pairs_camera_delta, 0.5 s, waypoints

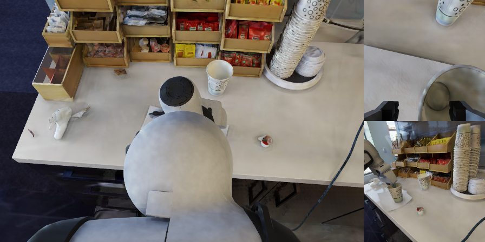R 30 13 796, 15 26 96, 99 2 -15, 52. Camera 804, 0 -49 -87

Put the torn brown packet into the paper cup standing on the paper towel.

position x=-40 y=-39 z=-33 rotation rx=+3.4 ry=-2.0 rz=-2.2 grip=+1
